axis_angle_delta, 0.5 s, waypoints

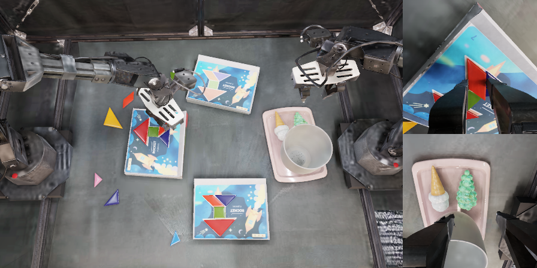R 127 -281 143, -2 -2 -100, 9 -100 2, 45. L 100 115 42, -11 -7 -99, -75 -65 13, 20. Camera -279 25 918, 37 -1 -93, -3 -100 0

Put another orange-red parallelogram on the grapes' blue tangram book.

right position: 0.0 0.0 0.0; rotation: -0.74 0.67 -0.03 0.2; gripper: 4.5
left position: 0.2 -0.2 0.0; rotation: -0.27 -0.22 -0.94 1.4; gripper: 0.8
